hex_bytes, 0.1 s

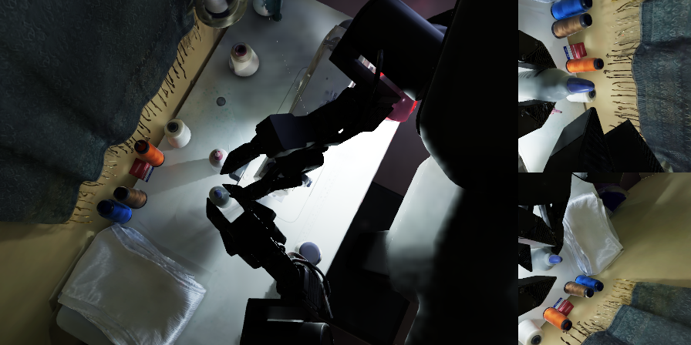R -42 652 104, -70 66 -27, -37 -1 93, 36. L -74 758 90, -54 57 62, 74 -2 67, 35. Camera 1000, 0 98 18, 100 0 0

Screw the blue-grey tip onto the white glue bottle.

7FB808802800800800A6F7487FD83F8087BE804FFF
